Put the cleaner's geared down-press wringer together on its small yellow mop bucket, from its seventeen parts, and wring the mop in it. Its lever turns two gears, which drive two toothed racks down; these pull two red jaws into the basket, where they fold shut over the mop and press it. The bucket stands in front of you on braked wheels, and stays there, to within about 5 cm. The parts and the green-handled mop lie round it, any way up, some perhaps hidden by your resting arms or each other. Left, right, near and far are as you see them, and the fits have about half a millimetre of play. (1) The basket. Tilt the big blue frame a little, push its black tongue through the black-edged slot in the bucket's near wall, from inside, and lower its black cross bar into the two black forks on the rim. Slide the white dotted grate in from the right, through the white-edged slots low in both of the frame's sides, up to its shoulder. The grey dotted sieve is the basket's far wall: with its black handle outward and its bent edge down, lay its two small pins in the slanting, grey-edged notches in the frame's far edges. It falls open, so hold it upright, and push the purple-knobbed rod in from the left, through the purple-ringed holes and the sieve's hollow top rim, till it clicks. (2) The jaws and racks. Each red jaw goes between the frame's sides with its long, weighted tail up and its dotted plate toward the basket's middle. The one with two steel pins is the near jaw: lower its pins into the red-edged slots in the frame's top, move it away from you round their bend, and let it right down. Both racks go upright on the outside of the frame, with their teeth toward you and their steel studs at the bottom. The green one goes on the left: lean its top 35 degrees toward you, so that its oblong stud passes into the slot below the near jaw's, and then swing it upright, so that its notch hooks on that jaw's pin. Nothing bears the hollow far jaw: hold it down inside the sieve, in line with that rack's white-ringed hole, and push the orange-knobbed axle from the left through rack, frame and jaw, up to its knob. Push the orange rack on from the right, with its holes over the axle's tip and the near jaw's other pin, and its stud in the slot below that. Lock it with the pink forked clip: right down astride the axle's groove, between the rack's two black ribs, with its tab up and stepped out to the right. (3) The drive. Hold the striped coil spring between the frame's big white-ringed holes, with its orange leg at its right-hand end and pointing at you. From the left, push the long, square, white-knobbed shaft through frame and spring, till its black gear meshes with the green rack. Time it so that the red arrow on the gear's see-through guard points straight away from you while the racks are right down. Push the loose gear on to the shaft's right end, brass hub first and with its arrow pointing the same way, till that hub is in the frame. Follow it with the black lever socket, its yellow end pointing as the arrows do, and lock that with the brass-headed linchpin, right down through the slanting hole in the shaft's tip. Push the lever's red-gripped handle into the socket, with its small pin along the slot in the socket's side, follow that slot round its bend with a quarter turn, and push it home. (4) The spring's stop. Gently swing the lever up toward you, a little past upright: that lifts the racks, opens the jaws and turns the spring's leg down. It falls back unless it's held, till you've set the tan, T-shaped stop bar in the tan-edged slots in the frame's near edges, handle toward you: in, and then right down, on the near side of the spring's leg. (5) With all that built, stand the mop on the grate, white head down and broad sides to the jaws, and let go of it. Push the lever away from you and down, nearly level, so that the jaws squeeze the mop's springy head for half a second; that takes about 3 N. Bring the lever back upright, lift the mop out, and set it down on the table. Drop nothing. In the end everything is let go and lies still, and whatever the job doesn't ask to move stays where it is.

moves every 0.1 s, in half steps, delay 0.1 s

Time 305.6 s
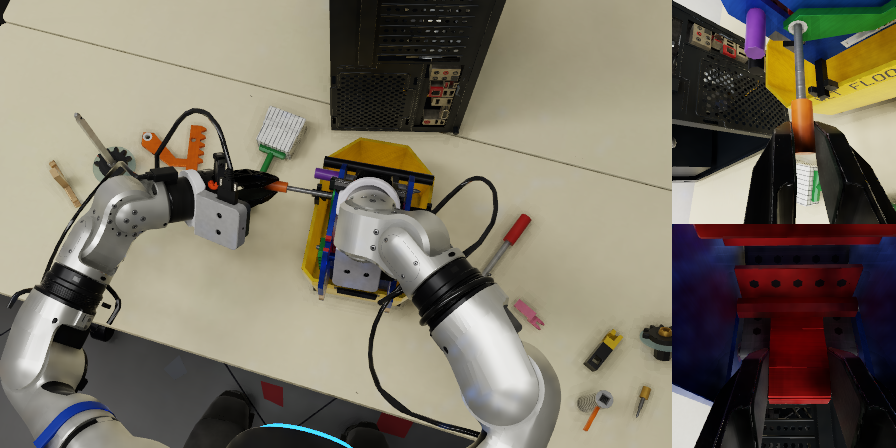C570 R510688329510584553402500518032e534644269 L482695333584544532488573433012e423682278

hold
hold
R500500500500500500514
R500502500500500500513
R500500500500500500511
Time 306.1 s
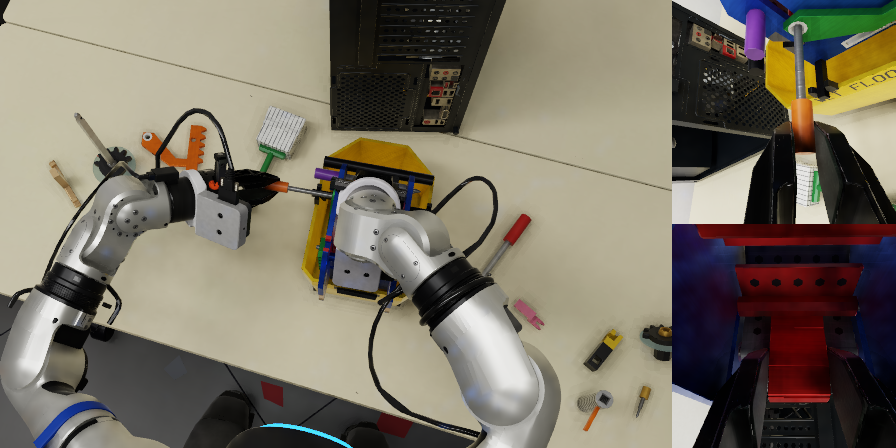C570 R510688329510584553402500519035e534644269 L482695333584544532487573433012e423682278

R500502500500500500507
R500502500500500500506
R500502500500500500506
R500502500500500500507
R500502500500500500507
R500502500500500500506
R500502500500500500506
R500502500500500500507 L508500500
R500502500500500500507 L516500498
